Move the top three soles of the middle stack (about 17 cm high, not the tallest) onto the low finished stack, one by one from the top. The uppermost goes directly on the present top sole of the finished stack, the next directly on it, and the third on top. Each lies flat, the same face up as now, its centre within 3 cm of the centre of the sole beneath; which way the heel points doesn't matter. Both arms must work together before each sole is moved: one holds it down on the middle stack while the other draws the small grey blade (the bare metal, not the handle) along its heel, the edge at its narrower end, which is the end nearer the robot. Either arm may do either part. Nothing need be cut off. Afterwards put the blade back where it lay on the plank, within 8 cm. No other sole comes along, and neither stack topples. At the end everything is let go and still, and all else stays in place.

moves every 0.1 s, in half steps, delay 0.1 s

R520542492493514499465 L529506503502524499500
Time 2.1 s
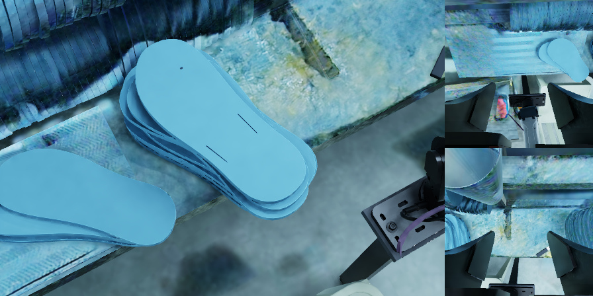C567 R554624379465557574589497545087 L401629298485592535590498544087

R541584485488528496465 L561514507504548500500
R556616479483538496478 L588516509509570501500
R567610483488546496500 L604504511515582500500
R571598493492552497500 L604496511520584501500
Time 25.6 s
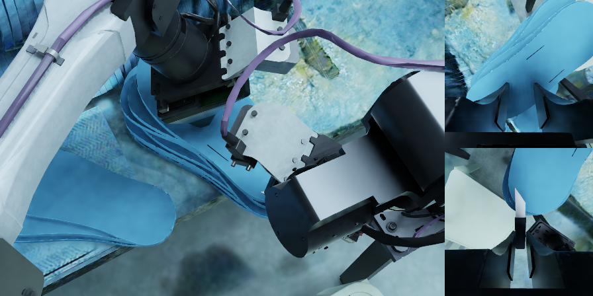C567 R528657296472593526540486590017 L499659327544590501503500400040

R548508532515448489500 L500532504
R545508536517448489500 L502532504
R540508535519448488500 L502532504
R537508537519448488500 L500532504
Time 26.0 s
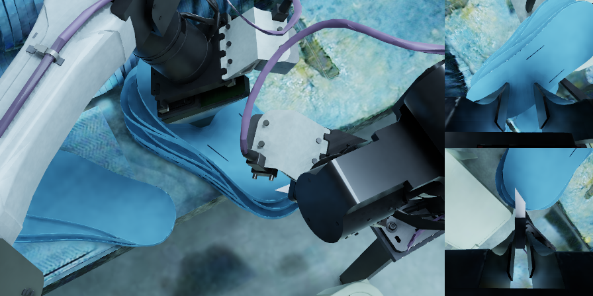C567 R533657300468591525520481596017 L499659327544590501503500400040

R531508539521448487500 L500532504
R527508539522448485500 L500532504
R524506542524448484500 L500532504
R523506545524448484500 L502532504
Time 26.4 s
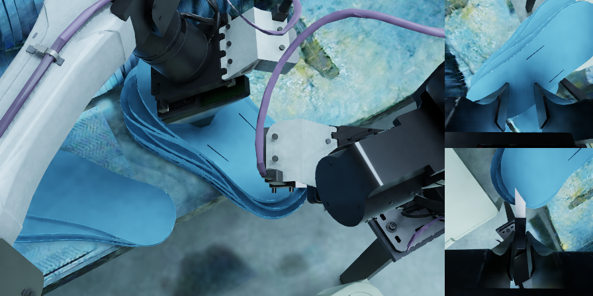C567 R536657305465590525499472596017 L499659327544590501503500400040

R521504546525448483500 L500532504
R518504544525448481500 L500532504
R513502542527446480500 L502532504
R509502542528446478500 L502532504
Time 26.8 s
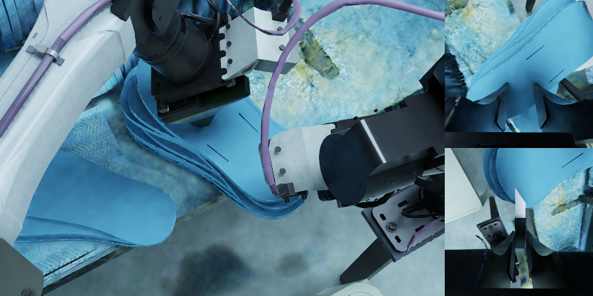C567 R537656311463589527477463590017 L499659327544590501503500400040

R525494540518460482500 L500532504
R541488537512474487500 L500532504
R556490542499496492500 L500532504
R564492545491510493500 L500532504
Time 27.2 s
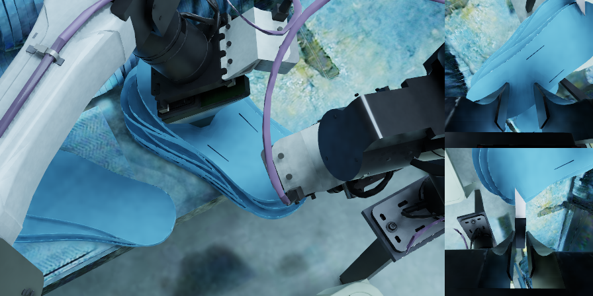C567 R538654316462588529464457583017 L499659327544590501503500400040

R565500549482520494500 L500510504
R564506541478522494500 L500488504
R562508535474522495500 L500474504
R557510528471518497500 L499464503
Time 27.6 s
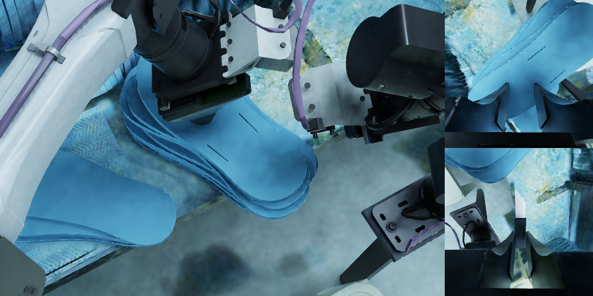C567 R546652327466589532483461591017 L500658328544590502503500400040

R540512507477504496500 L495476493
R530510500476498499500 L494492490494500502500
R522508495477494501500 L494506490493500503500
R528506506477504503500 L496506495494500502500
